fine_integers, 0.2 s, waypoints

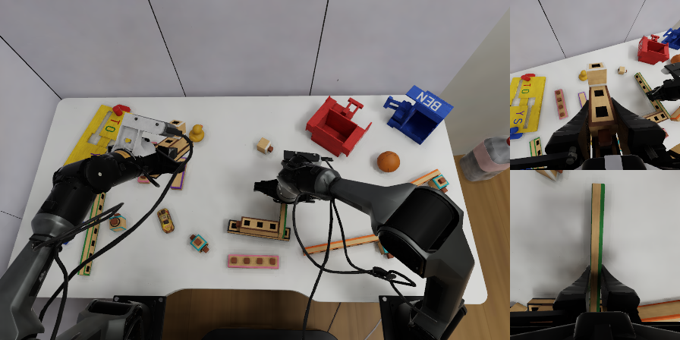R 290 -41 37, 13 5 -99, -13 -99 -6, 15. L 331 224 230, 59 -29 -76, -31 -94 12, 31. Camera 12 8 854, 40 3 -92, 0 -100 -4
28967,-4055,3749,-30723,2092,-1882,1544,33144,22409,23005,27262,-3673,9740,3117

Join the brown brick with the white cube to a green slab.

28565,-4348,4886,-29455,3908,-1549,0,33439,19750,25650,26652,-5606,10333,0
